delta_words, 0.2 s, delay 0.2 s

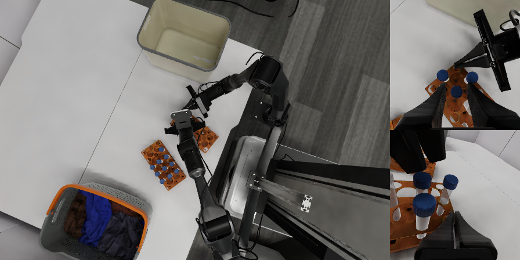R -34 962 216, -83 40 -38, -51 -28 81, 0. L -35 899 154, -11 81 58, 98 1 18, 31. Camera 1033, 1 99 12, 100 -1 0

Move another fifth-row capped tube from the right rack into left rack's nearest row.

R right 5 down 10 near 1 tipright 2 L left 1 down 24 near 1 tipaway 0 close 1
